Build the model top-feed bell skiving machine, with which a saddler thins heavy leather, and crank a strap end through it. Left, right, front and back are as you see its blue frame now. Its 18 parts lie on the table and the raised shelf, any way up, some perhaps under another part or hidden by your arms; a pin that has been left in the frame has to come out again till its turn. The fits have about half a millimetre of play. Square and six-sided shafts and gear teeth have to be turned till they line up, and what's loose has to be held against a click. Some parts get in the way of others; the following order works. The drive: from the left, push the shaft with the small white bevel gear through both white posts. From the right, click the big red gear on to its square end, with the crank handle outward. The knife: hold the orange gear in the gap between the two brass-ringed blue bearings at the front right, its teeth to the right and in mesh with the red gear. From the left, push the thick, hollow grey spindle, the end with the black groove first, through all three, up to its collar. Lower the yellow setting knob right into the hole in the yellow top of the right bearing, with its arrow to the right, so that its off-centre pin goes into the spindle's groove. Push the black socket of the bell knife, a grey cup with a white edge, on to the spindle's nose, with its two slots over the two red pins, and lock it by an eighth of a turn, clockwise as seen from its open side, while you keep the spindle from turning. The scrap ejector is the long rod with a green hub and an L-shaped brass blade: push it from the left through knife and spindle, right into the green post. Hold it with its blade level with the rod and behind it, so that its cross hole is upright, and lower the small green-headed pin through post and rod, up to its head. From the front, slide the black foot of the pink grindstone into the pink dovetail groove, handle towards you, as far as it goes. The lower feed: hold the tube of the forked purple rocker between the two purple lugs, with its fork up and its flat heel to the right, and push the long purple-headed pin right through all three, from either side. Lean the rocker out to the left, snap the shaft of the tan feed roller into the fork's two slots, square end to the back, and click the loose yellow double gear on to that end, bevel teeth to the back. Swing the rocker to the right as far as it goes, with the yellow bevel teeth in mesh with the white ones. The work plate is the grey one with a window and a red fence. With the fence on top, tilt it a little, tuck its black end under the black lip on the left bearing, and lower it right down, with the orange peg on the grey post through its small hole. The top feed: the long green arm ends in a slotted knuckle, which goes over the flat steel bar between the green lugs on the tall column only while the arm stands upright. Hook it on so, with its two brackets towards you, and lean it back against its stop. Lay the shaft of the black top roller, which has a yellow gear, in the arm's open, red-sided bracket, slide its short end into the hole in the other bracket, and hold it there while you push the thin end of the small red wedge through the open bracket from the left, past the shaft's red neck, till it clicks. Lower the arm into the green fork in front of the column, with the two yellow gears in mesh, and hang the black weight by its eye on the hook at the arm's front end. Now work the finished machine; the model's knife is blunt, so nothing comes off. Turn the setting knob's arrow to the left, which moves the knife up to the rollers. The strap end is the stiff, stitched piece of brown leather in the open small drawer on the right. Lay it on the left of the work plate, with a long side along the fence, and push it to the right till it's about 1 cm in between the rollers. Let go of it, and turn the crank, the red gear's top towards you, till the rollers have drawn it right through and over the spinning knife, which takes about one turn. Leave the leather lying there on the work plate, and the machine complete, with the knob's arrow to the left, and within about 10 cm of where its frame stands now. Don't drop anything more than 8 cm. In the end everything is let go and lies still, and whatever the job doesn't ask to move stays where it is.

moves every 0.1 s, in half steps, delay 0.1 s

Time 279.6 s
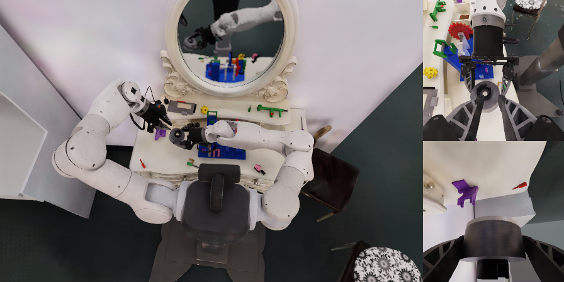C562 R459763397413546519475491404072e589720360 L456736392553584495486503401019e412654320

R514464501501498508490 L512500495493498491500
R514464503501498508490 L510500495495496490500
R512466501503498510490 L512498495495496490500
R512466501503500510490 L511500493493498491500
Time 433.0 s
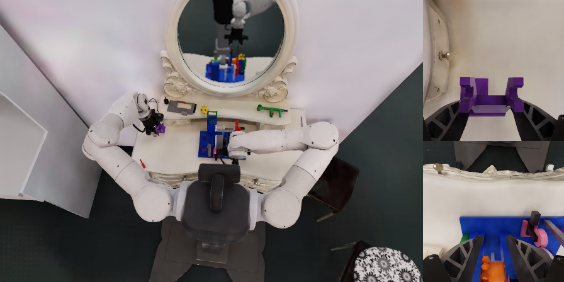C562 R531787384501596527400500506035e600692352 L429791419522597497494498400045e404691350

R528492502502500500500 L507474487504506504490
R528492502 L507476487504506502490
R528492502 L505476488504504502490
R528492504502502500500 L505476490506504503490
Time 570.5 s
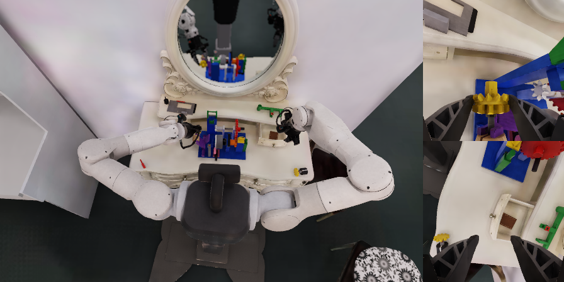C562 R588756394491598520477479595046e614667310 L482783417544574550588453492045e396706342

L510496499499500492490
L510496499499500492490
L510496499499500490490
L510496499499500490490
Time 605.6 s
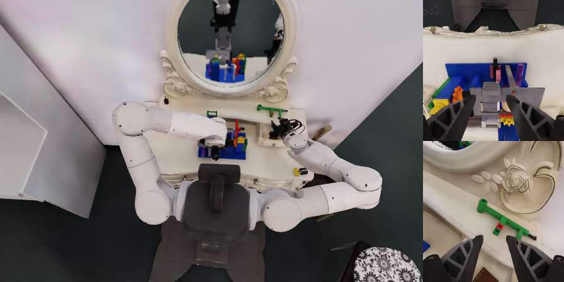C562 R584775426480546586591476534034e625698314 L509766384504597526400502507042e437665357

R499514518509518515500
R497518514507516513500
R497516514505514512500
R497514514505514512500
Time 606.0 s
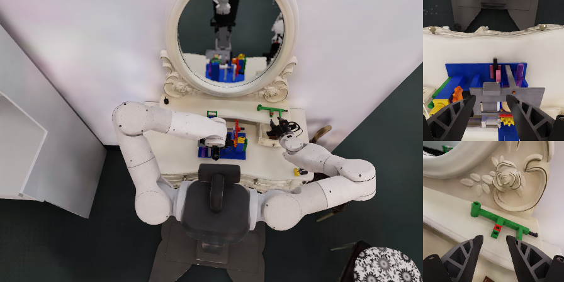C562 R585777430487539591596484521034e623699321 L509766384504597526400502507042e437665357

R497512514507514511500
R497512512505512512500
R497512510505510510500
R499508510505510508500
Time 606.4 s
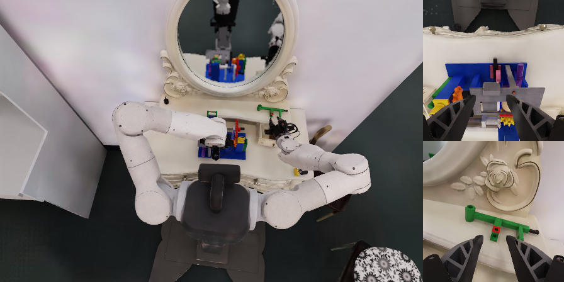C562 R584779433492534594599491511034e621700326 L509766384504597526400502507042e437665357

R499508508503508508500
R497506510503508508500
R499506510504508506500
R497506508504508506500
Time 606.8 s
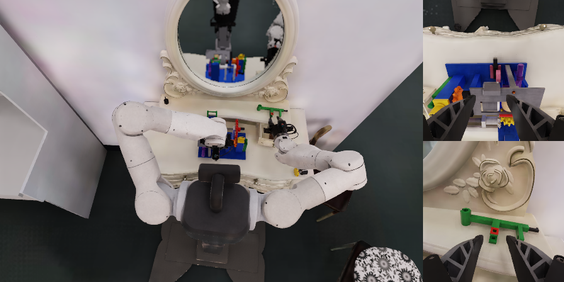C562 R584780435496531595600496505034e620702330 L509766384504597526400502507042e437665357

R498506504502506506500
R497506506502504506500
R499506508502506506500
R499506508502508506500
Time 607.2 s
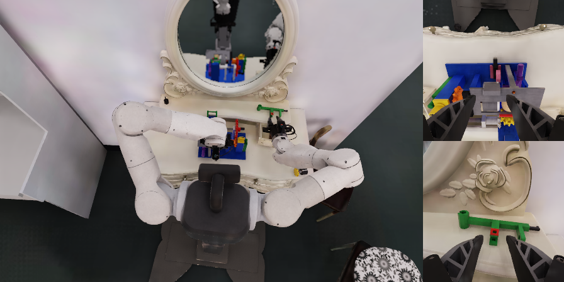C562 R584781436499529596600500500034e618704333 L509766384504597526400502507042e437665357

R499504508504508506500
R497506508504506506500
R497508508502506506500
R499506508503508508500
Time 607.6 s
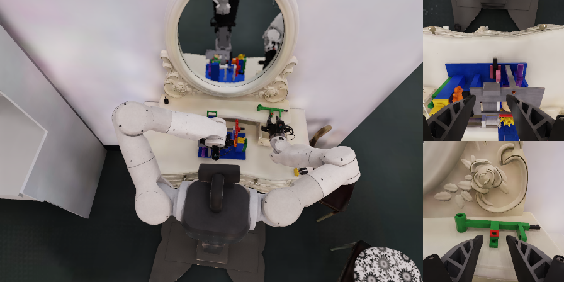C562 R584782437503527596600505495034e617705335 L509766384504597526400502507042e437665357

R499504506502506506500
hold
hold
hold
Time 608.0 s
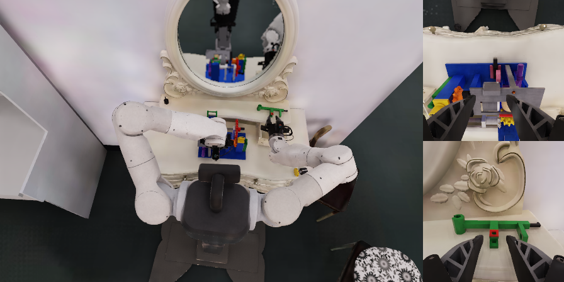C562 R584783438505526596599507493034e616707337 L509766384504597526400502507042e437665357

hold
R501502510
R502506520
R502508522502500500500
R502508520
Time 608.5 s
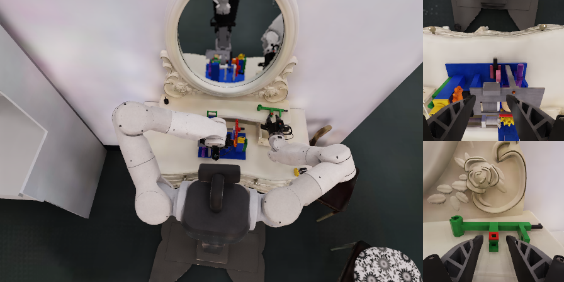C562 R584784441505525597599507493034e614707339 L509766384504597526400502507042e437665357

R501508518
R499506516502502500500
R501504512
R501504512e500514500
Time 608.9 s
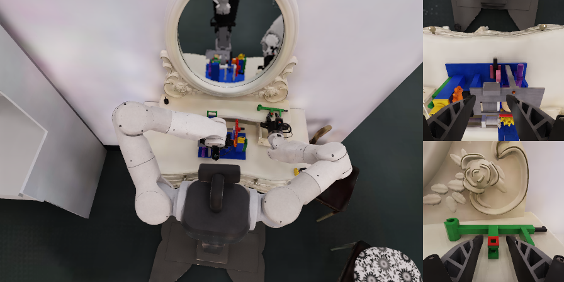C562 R585785444506524597599507492034e613709341 L509766384504597526400502507042e437665357

R501504512e502514498
R503504510
R503504510
R501504510
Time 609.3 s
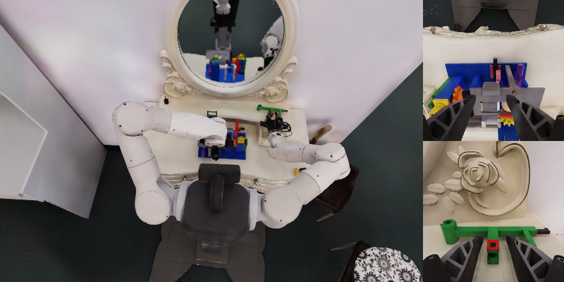C562 R585785447507524597599508491034e612711341 L509766384504597526400502507042e437665357

R499504508
R499504506
R499504508
R501504508
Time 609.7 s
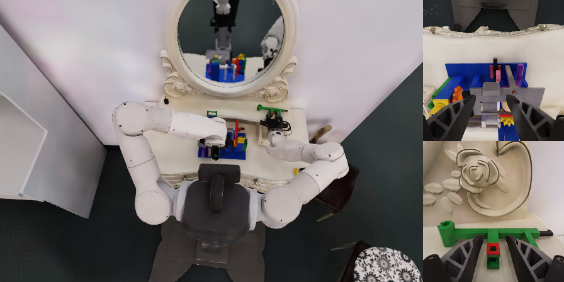C562 R585786448507524597599508491034e612711342 L509766384504597526400502507042e437665357

R501502508
R499504508
R499504510
R499504508
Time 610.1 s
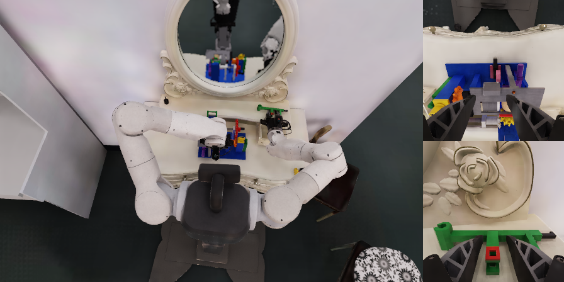C562 R585786450507524597599508491034e611712343 L509766384504597526400502507042e437665357

R501502508e500512498
R498502504e502510498
hold
R504502500500500500466
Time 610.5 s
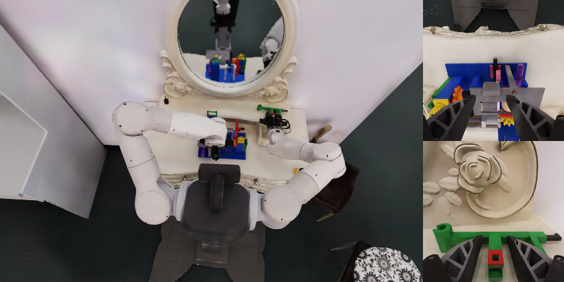C562 R585787451506524597599508492034e611713343 L509766384504597526400502507042e437665357

R502500500500500500466
R502500500500500500480
R502500500500500500487
R502500500500500500487
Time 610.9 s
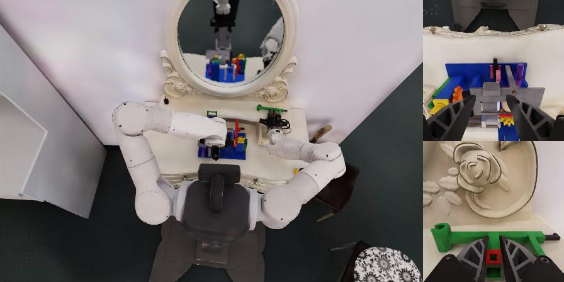C562 R585787451506524597599508492014e611713343 L509766384504597526400502507042e436664356

R502500500500500500487
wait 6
L485496511500492500500e490498495
L447486540502476500500e470492480
L398472573504452498500e443484461
L355458588505434494500e421482440
L324452585505420488500e407486423
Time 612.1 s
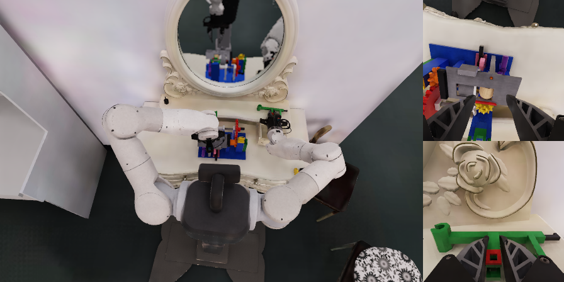C562 R585787451506524597599508492014e611713343 L490761396497596527403504477042e426663349

L313454566501414482500e401498414
L317466539498414474500e402514410
L337480514495418468500e408530411
L367496495491428467500e421540420
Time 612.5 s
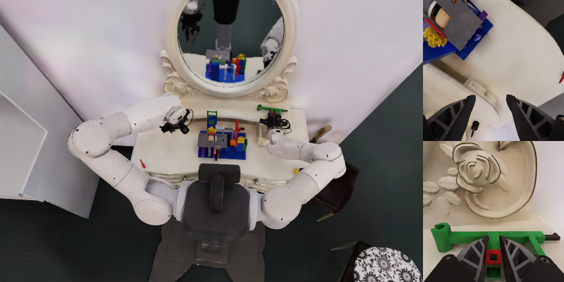C562 R585787451506524597599508492014e611713343 L453754405499597523436517425042e408665333

L405506486491442469500e439544437
L439512485492458475500e456538453
L469510489495476482500e474526472
L488502497499490492500e489510487
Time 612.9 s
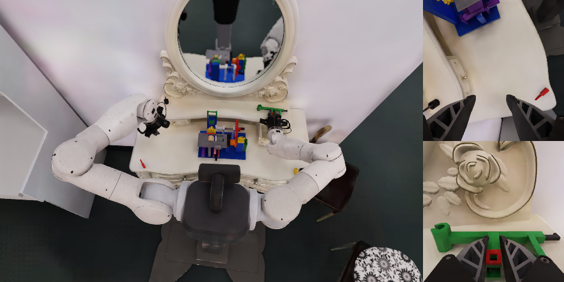C562 R585787451506524597599508492014e611713343 L439756402510598518466521408042e397671322

hold
hold
hold
hold
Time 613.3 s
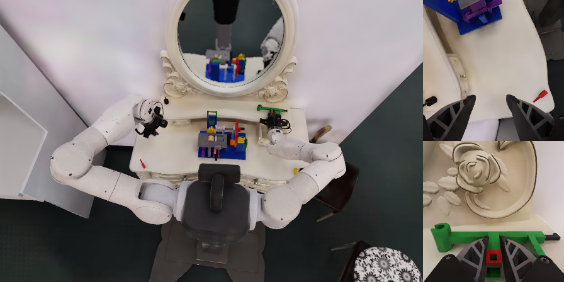C562 R585787451506524597599508492014e612712342 L438756402511598519467522408042e396672321

R500470500
R500442500
R500430496492496497490
R501440490481490494490
R505452486473488492490
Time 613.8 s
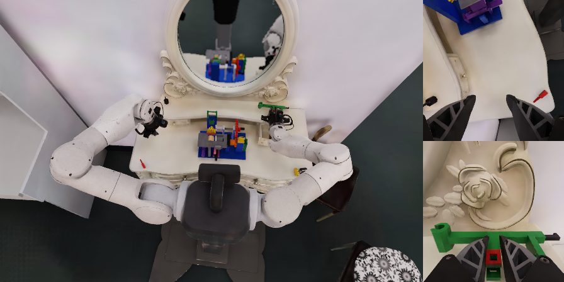C562 R586777450504532595600504495014e615706337 L438756402511598519467522408042e396672321

R507466483471488490490
R506474481473488490490
R508480479473488492490
R506484481481490494490
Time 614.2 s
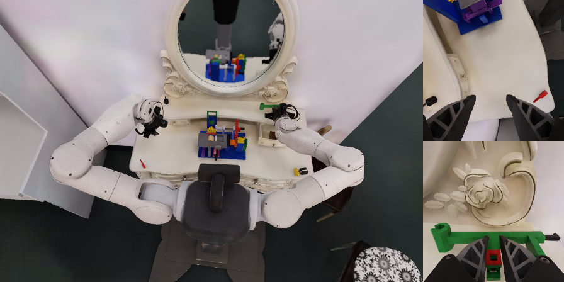C562 R587773446499550587600498502014e619699331 L438756402511598519467522408042e396672321

R508486481486492495490
R510494475484492495490
R512492475481494494490
R508492481486494495490
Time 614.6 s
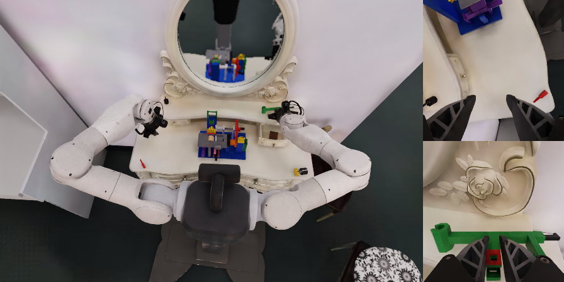C562 R589772440496563578599494510014e621696326 L438756402511598519467522408042e396672321

R506492481488494497490
R512498475488494495490
R512496473488494495490
R510496473486494495490
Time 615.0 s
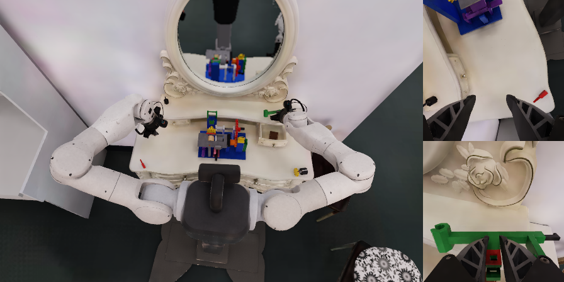C562 R591771435495570571599492515014e622695323 L438756402511598519467522408043e396672321

R508496479490496495490
R508496481490496497490
R510500475488494497490
R514498475488494495490
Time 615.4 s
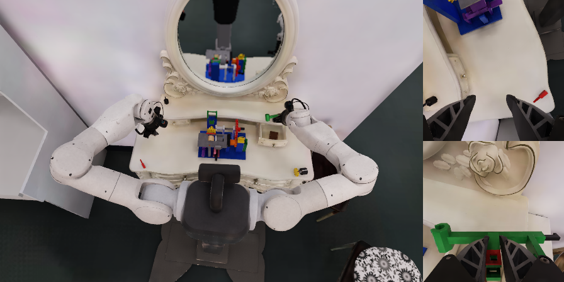C562 R592771431494576565598491519014e622694321 L438756402511598519467522408043e396672321

R514498473488494495490
R512498475488494495490
R509498483494498497490
R509498483494498497490
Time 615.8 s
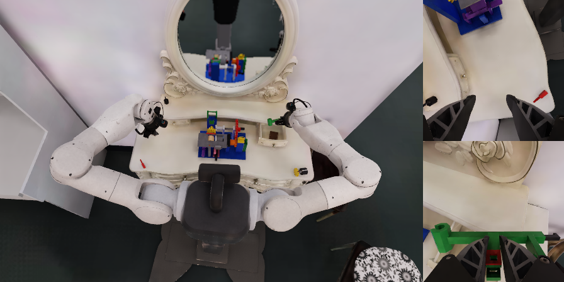C562 R595771425494581558597490523014e623693319 L438756402511598519467522408043e396672321

R510500475490496497490
R510498475488494497490
R512500475488494495490e498484496
R514500475488494495490e496480496
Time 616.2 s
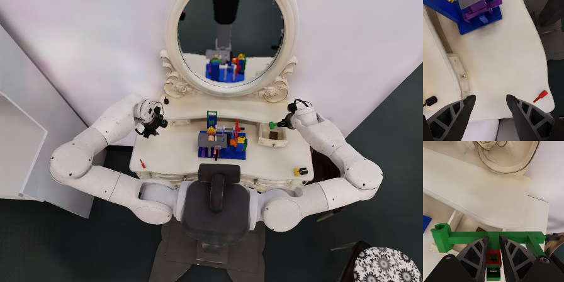C562 R597771420494586550596491528014e623693317 L438756402511598519467522408043e396672321

R509498483492496495490
R511498483492496497490
R510500477490496495490
R514500475488496495490
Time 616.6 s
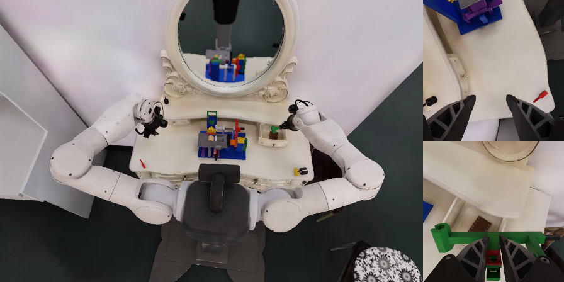C562 R599771415495590543594490531014e623690317 L438756402511598519467522408043e396672321

R512498473488494495490e492470501
R514498473488494495490e488462503
R511496485494496497490
R511502485492496495490
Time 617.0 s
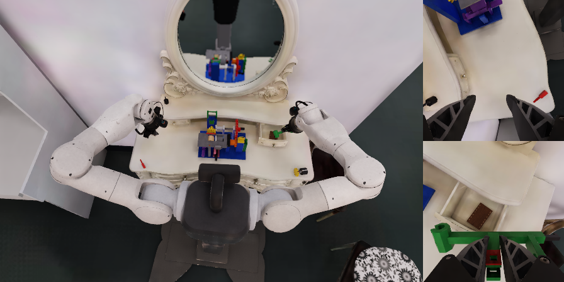C562 R601771410496593536593491536014e621685317 L438756402511598519467522408043e396672321

R510506477488494495490e485464511
R514504473485494493490e479454514
R518504472485496493490
R514504477488496495490
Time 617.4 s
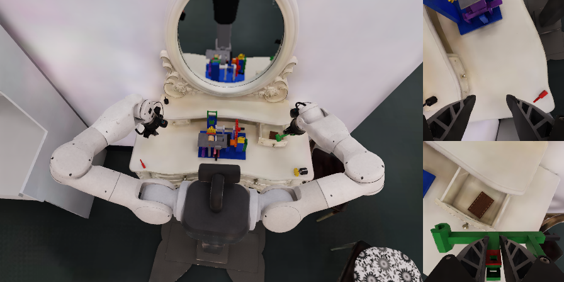C562 R602772405497597526591492540014e618679319 L438756402511598519467522408043e396672321

R512510479488494495490e474460520
R512514479485494493490e464452531
R516516477485494491490
R514518477485494493490
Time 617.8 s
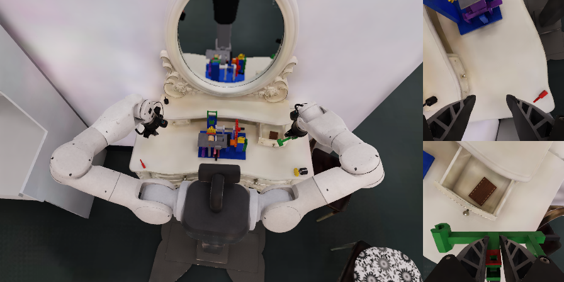C562 R604775401500599517589493545014e613673323 L438756402511598519467522408043e396672321

R511514483488494495490e468470529
R509516487488494495490e461468537
R511522487487494493490
R511528483486494495490
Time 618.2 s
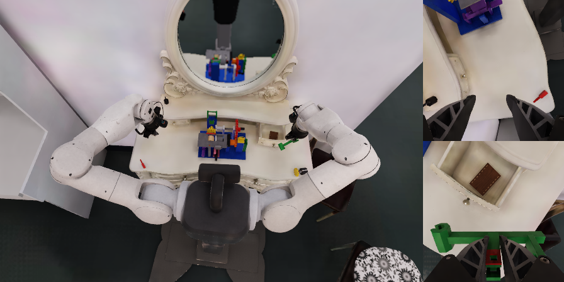C562 R605778398502600509587494548014e609670328 L438756402511598519467522408043e396672321

R509528483486494495490
R509524487488494495490e463490541
R505526490488494495490e460492545
R509528491487496493490
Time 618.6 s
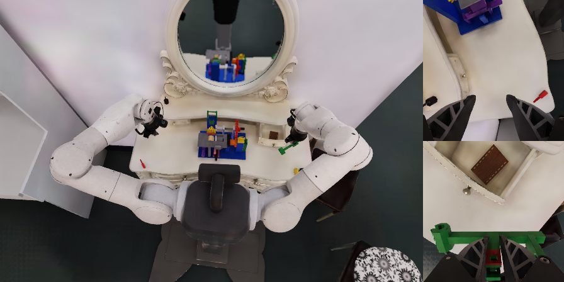C562 R607783395504600499585497553014e604670336 L438756402511598519467522408043e396672321

R507532489488496495490
R505530492488494495490
R503530494488494495490e469512541
R504526496490494495490e469512537
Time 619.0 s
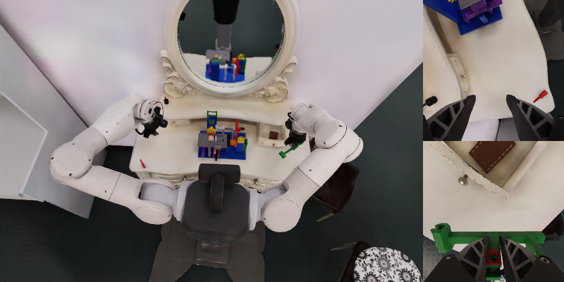C562 R607789393507599490583500556014e599672343 L438756402511598519467522408043e396672321

R505524494490496495490
R505526494492496497490
R504524496492496497490
R502522498494496497490
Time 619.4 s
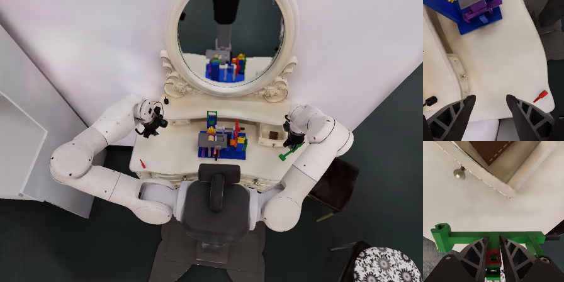C562 R608794392510598484582501557014e595675348 L438756402511598519467522408043e396672321

R502520500494496497490
R502518498494496499490
R502514498496496498490
R502514498496496498490e479506518
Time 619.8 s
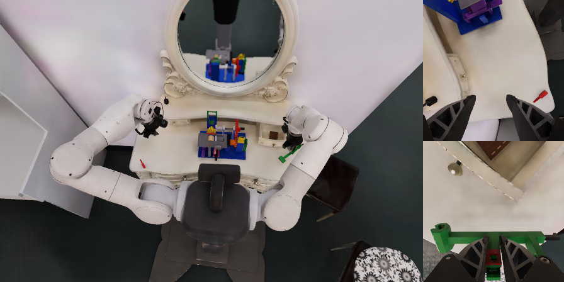C562 R609798391511597480581503559014e593678351 L438756402511598519467522408043e396672321

R500512500e477506518
R504510498
R504510498
R502510500
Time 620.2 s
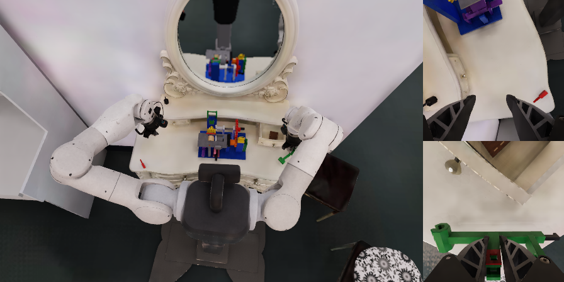C562 R609800391512597479580503560014e591679353 L438756402511598519467522408043e396672321

R502510502
R500510502498500498490
R500510502
R498510500
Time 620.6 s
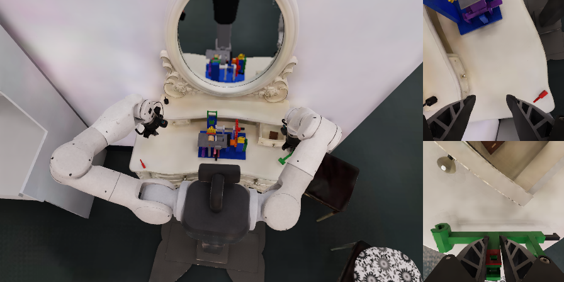C562 R609802391512597478580503559014e591681354 L438756402511598519467522408043e396672321

R498510500
R498510502
R500510502
R500510502
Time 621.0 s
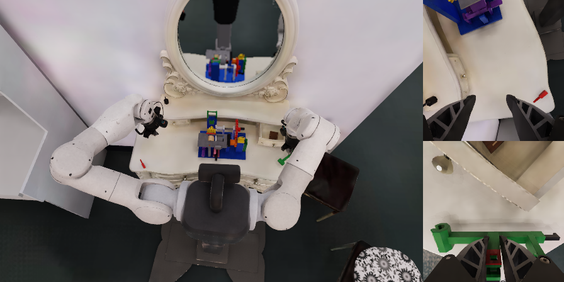C562 R609804391512597478580503559014e591682355 L438756402511598519467522408043e396672321

R498506502
R498502502
hold
hold
